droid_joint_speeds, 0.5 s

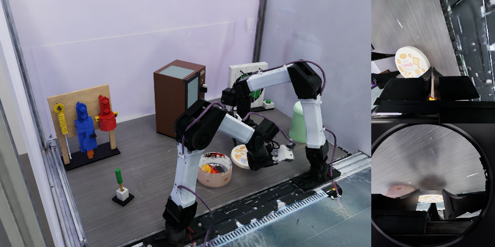R joints 24 109 79 -66 -6 47, 256 -141 65, -12 6 -99, -38 -92 -1, 68. L joints -81 100 61 -16 -5 42, 107 -93 60, 18 -55 -81, -82 38 -43, 0. Camera -624 606 853, 75 -40 -52, -47 -88 0

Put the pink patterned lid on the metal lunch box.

[0.11, 0.07, 0.32, -0.19, -0.04, 0.14, 0.24, 0.03, -0.22, -0.04, -0.20, 0.05, 0.04, 1.00]
